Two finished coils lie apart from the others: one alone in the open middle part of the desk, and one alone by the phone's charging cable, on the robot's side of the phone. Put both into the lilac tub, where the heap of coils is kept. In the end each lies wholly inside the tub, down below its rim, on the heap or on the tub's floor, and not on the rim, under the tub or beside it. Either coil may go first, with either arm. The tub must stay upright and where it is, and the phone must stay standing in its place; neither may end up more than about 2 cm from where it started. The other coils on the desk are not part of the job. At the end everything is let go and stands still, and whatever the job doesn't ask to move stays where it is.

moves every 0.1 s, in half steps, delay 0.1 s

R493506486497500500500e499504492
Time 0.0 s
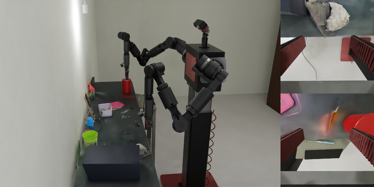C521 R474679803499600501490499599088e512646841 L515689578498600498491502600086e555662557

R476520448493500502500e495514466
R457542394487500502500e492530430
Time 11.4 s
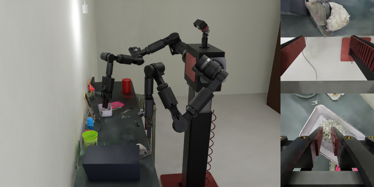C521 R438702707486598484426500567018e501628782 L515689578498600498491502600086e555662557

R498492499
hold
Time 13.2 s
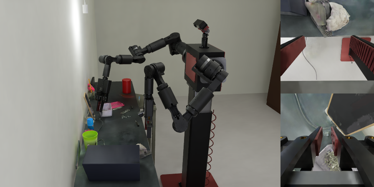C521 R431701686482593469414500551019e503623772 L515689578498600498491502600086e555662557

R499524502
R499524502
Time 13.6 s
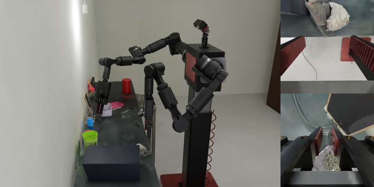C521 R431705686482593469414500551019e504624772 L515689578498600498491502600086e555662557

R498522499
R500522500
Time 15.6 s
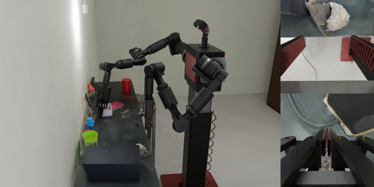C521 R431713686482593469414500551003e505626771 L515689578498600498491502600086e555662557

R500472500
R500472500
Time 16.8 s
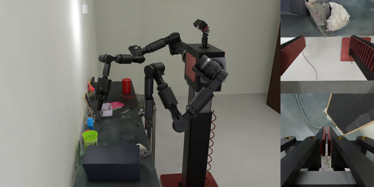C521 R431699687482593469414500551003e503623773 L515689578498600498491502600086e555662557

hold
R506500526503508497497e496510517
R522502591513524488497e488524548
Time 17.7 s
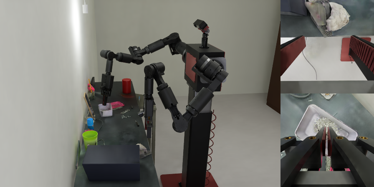C521 R437699711485598485427500568003e500628785 L515689578498600498491502600086e555662557

hold
R500510500
R500520500
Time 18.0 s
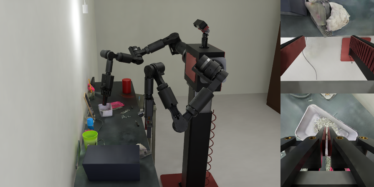C521 R437699711485598485427500568003e500628785 L515689578498600498491502600086e555662557

R502526501
R503524500
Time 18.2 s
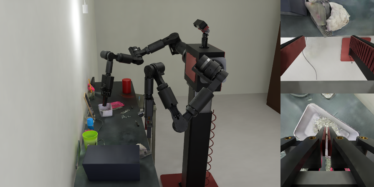C521 R437701711485598485427500568003e501629785 L515689578498600498491502600086e555662557

R502524501
R500526500
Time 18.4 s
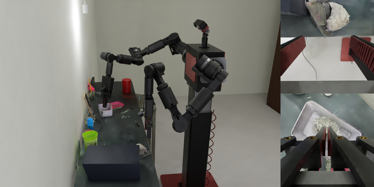C521 R437703711485598485427500568003e501630785 L515689578498600498491502600086e555662557

R500526500
R500524500
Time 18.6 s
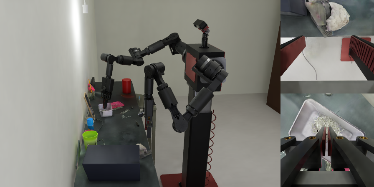C521 R437706711485598485427500568003e501631785 L515689578498600498491502600086e555662557

R500518500
R502514501
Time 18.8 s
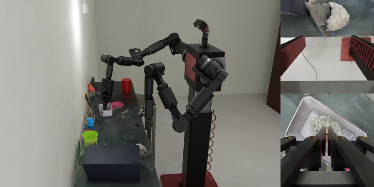C521 R437708711485598485427500568003e502632785 L515689578498600498491502600086e555662557

R500506500500500500517
R500502500500500500517
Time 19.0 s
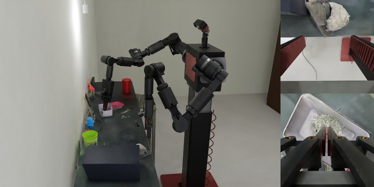C521 R437709711486598485427500568004e502633785 L515689578498600498491502600086e555662557

R500500500500500500515
R500500500500500500505
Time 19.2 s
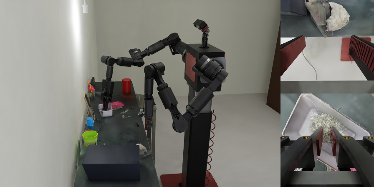C521 R437710711486598485427500568017e502633785 L515689578498600498491502600086e555662557

hold
hold
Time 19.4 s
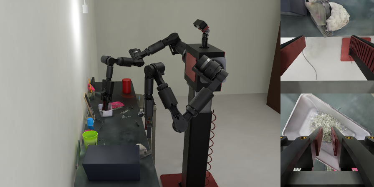C521 R437710711486598485427500568018e502633785 L515689578498600498491502600086e555662557

hold
R500490500
R500478500
R500474500500500500507
R498474499500500500507
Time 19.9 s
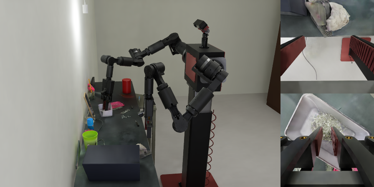C521 R438708711486598485427500568019e502632785 L515689578498600498491502600086e555662557

R498474499500500500512
R500472500500500500509
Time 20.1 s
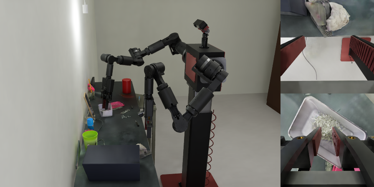C521 R438705711486598485427500568024e501631785 L515689578498600498491502600086e555662557

R500472500500500500516
R498474499500500500513
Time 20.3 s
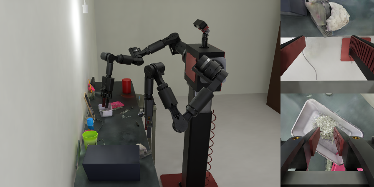C521 R438703711486598485427500568031e501630785 L515689578498600498491502600086e555662557

R500484500500502500509
R500494500
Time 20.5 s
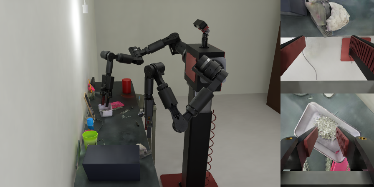C521 R437700711486598485427500568040e501629785 L515689578498600498491502600086e555662557

hold
hold
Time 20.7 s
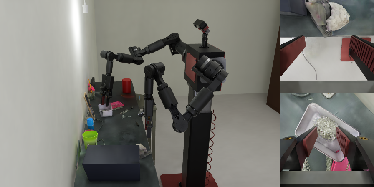C521 R437700711486598485427500568041e500628785 L515689578498600498491502600086e555662557

hold
R502490507497500500500e497502513
R506466526496502499500e489500541
R514438551494502500500e484496568
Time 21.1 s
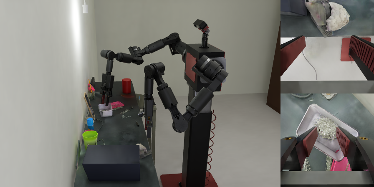C521 R438697712486598484427501569041e500628787 L515689578498600498491502600086e555662557

R527428576e482494591
R540434588502498501500e486490593
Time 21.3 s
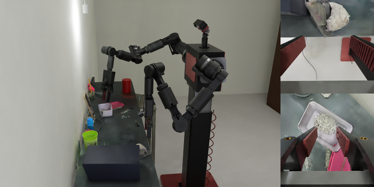C521 R440691717486597482428502569041e498628794 L515689578498600498491502600086e555662557

R544450583506496500500e490488582
R534470558506498500500e495490554
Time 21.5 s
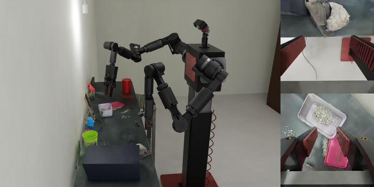C521 R445684726486597483427502569041e497627803 L515689578498600498491502600086e555662557

R513488527e499496526
R502498507
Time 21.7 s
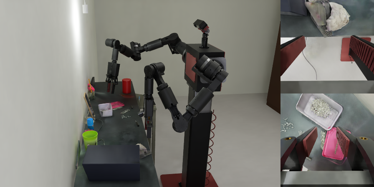C521 R447681731486598484427501569041e496626808 L515689578498600498491502600086e555662557

hold
hold
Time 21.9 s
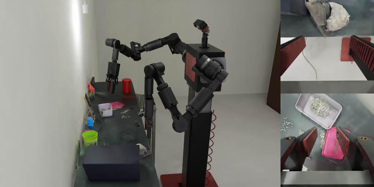C521 R447681731486598484427500569041e496626808 L515689578498600498491502600086e555662557

hold
hold
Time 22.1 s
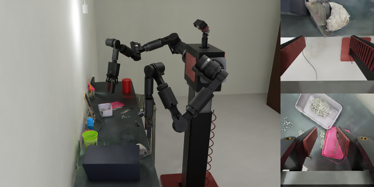C521 R447681731486598484427500569041e496626808 L515689578498600498491502600086e555662557

hold
hold
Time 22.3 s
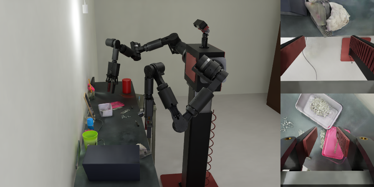C521 R447681731486598484427500569041e496626808 L515689578498600498491502600086e555662557

hold
hold
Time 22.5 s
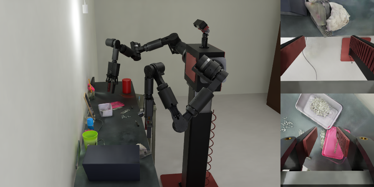C521 R447681731486598484427500569041e496626808 L515689578498600498491502600086e555662557

hold
hold
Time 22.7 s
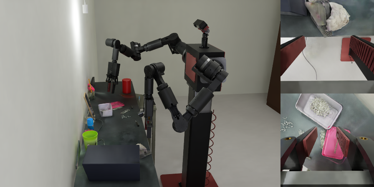C521 R447681731486598484427500569041e496626808 L515689578498600498491502600086e555662557

hold
hold
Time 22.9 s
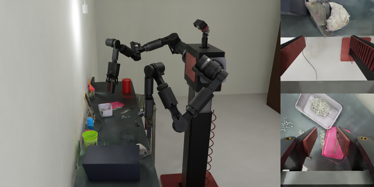C521 R447681731486598484427500569041e496626808 L515689578498600498491502600086e555662557

done
